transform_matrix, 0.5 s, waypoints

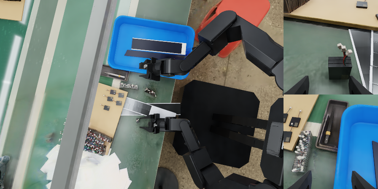R 521 -177 130, 73 13 -68, 17 -99 -1, 45. L 466 77 16, 91 18 -38, 19 -98 -2, 44. Camera 481 -10 1133, 2 -5 -100, -98 -21 0
right matrix: 0.666 0.170 0.726 0.521 0.107 -0.985 0.132 -0.177 0.738 -0.010 -0.675 0.130; gripper: 0.045
left matrix: 0.377 0.189 0.907 0.466 0.054 -0.982 0.182 0.077 0.925 -0.019 -0.380 0.016; gripper: 0.044

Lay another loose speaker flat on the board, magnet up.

right matrix: 0.667 0.170 0.726 0.521 0.107 -0.985 0.132 -0.177 0.738 -0.010 -0.675 0.129
left matrix: 0.362 0.182 0.914 0.474 0.063 -0.983 0.171 0.068 0.930 -0.004 -0.367 0.026; gripper: 0.043
